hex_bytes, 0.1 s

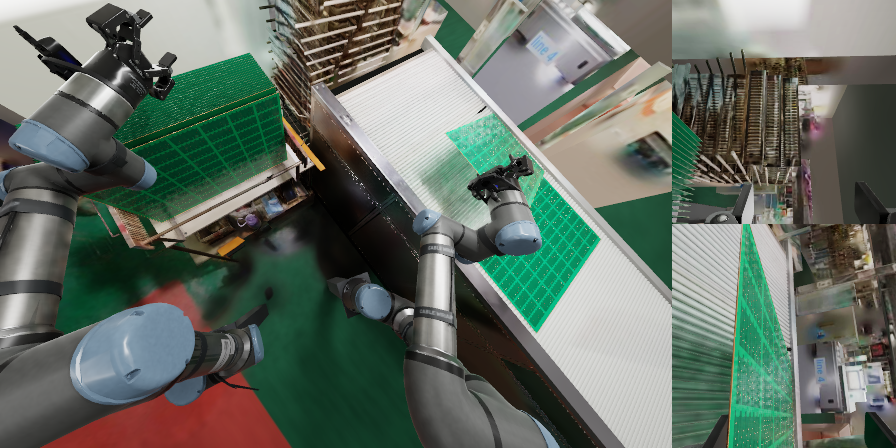R 590 450 329, 39 33 86, 32 -92 21, 88. L -322 345 481, 32 0 95, 0 -100 0, 70. Camera 674, 16 96 25, 99 -16 0

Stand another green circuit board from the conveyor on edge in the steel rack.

8008087FD8008008000CA800800800800800800339
